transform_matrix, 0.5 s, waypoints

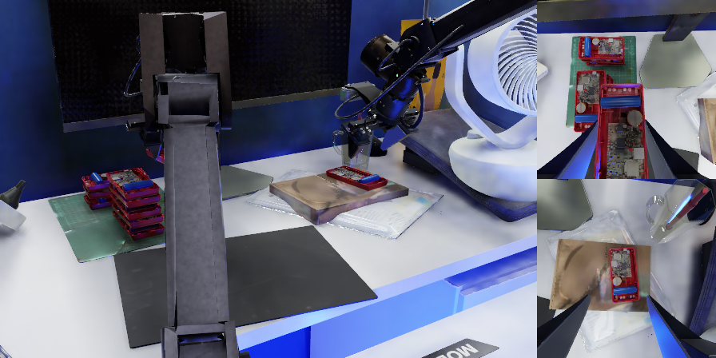R 449 -252 109, 49 0 -87, 4 -100 2, 81. L 536 115 142, 52 0 -86, -2 -100 -1, 60. Camera -327 438 427, 81 -48 -35, -51 -86 -1
right matrix: 0.871 0.040 0.490 0.449 0.043 -0.999 0.004 -0.252 0.490 0.018 -0.872 0.109; gripper: 0.081
left matrix: 0.856 -0.020 0.517 0.536 -0.022 -1.000 -0.001 0.115 0.517 -0.011 -0.856 0.142; gripper: 0.060

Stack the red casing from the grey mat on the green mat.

right matrix: 0.869 0.108 0.483 0.465 0.093 -0.994 0.055 -0.255 0.486 -0.003 -0.874 0.075; gripper: 0.082
left matrix: 0.861 -0.023 0.508 0.565 -0.025 -1.000 -0.003 0.163 0.508 -0.010 -0.861 0.129; gripper: 0.047
